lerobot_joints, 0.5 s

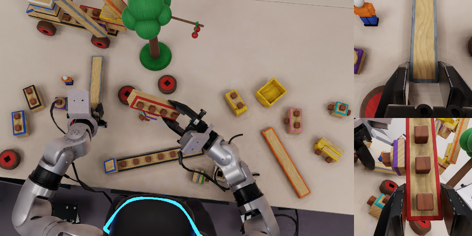R joints -25 -27 26 -1 1 -17 22, 316 11 117, 52 85 8, 67 -47 58, 31. L joints -22 53 -12 -12 -79 43 37, 339 214 28, 74 5 -67, 9 -100 3, 31. Camera 75 -31 917, 27 2 -96, 9 -100 0
{"right_j1.pos": -25.5, "right_j2.pos": -27.5, "right_j3.pos": 26.4, "right_j4.pos": -0.7, "right_j5.pos": 1.1, "right_j6.pos": -16.8, "right_j7.pos": 21.8, "right_grip.pos": 36, "left_j1.pos": -22.3, "left_j2.pos": 53.3, "left_j3.pos": -11.7, "left_j4.pos": -12.0, "left_j5.pos": -78.6, "left_j6.pos": 43.3, "left_j7.pos": 37.4, "left_grip.pos": 36}

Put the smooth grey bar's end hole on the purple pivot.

{"right_j1.pos": -19.3, "right_j2.pos": -22.6, "right_j3.pos": 23.3, "right_j4.pos": -6.7, "right_j5.pos": 13.0, "right_j6.pos": -10.2, "right_j7.pos": 18.3, "right_grip.pos": 0, "left_j1.pos": 4.3, "left_j2.pos": 56.7, "left_j3.pos": 3.3, "left_j4.pos": -28.8, "left_j5.pos": -75.3, "left_j6.pos": 27.5, "left_j7.pos": 16.4, "left_grip.pos": 0}
